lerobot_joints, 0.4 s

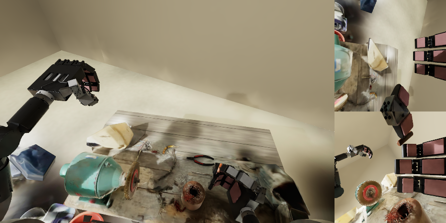R joints 79 -90 -127 -98 120 -52 -7, 407 -205 227, 89 -2 45, 41 44 -80, 10, tips -20 93 160, -31 113 142, -40 118 106, -37 139 83. L joints 43 68 100 120 -15 -67 162, 603 298 439, 43 -84 -33, -82 -51 25, 65, tips -25 -97 159, -18 -165 176, -26 -185 150, -24 -204 122. Torso joints 125. Base. Camera 109 1 843, 71 0 -71, 0 -100 0
{"right_j1.pos": 78.6, "right_j2.pos": -90.1, "right_j3.pos": -127.0, "right_j4.pos": -98.0, "right_j5.pos": 120.2, "right_j6.pos": -51.7, "right_j7.pos": -7.2, "right_grip.pos": 8, "right_thumb_x.pos": -19.6, "right_thumb_y.pos": 93.0, "right_thumb_z.pos": 160.2, "right_index_x.pos": -31.2, "right_index_y.pos": 112.5, "right_index_z.pos": 142.1, "right_middle_x.pos": -39.9, "right_middle_y.pos": 118.4, "right_middle_z.pos": 106.3, "right_ring_x.pos": -36.9, "right_ring_y.pos": 138.9, "right_ring_z.pos": 83.1, "left_j1.pos": 42.6, "left_j2.pos": 68.2, "left_j3.pos": 100.1, "left_j4.pos": 120.0, "left_j5.pos": -14.8, "left_j6.pos": -66.7, "left_j7.pos": 161.8, "left_grip.pos": 53, "left_thumb_x.pos": -25.4, "left_thumb_y.pos": -96.8, "left_thumb_z.pos": 159.0, "left_index_x.pos": -18.0, "left_index_y.pos": -164.9, "left_index_z.pos": 175.7, "left_middle_x.pos": -26.0, "left_middle_y.pos": -185.3, "left_middle_z.pos": 150.1, "left_ring_x.pos": -24.4, "left_ring_y.pos": -204.1, "left_ring_z.pos": 122.0, "t1.pos": 124.7, "forward.pos": 0.0, "left.pos": 0.0, "turn_left.pos": 0.0}

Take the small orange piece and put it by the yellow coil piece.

{"right_j1.pos": 78.3, "right_j2.pos": -93.7, "right_j3.pos": -125.5, "right_j4.pos": -101.5, "right_j5.pos": 130.7, "right_j6.pos": -49.4, "right_j7.pos": -4.6, "right_grip.pos": 7, "right_thumb_x.pos": -19.5, "right_thumb_y.pos": 93.1, "right_thumb_z.pos": 160.2, "right_index_x.pos": -31.9, "right_index_y.pos": 112.6, "right_index_z.pos": 142.2, "right_middle_x.pos": -40.0, "right_middle_y.pos": 118.8, "right_middle_z.pos": 106.6, "right_ring_x.pos": -37.0, "right_ring_y.pos": 139.4, "right_ring_z.pos": 83.5, "left_j1.pos": 42.6, "left_j2.pos": 68.2, "left_j3.pos": 100.1, "left_j4.pos": 120.0, "left_j5.pos": -14.8, "left_j6.pos": -66.7, "left_j7.pos": 161.8, "left_grip.pos": 53, "left_thumb_x.pos": -25.9, "left_thumb_y.pos": -96.7, "left_thumb_z.pos": 158.9, "left_index_x.pos": -18.2, "left_index_y.pos": -164.7, "left_index_z.pos": 175.6, "left_middle_x.pos": -26.2, "left_middle_y.pos": -185.2, "left_middle_z.pos": 150.0, "left_ring_x.pos": -24.5, "left_ring_y.pos": -203.9, "left_ring_z.pos": 121.9, "t1.pos": 124.7, "forward.pos": 0.0, "left.pos": 0.0, "turn_left.pos": 0.0}
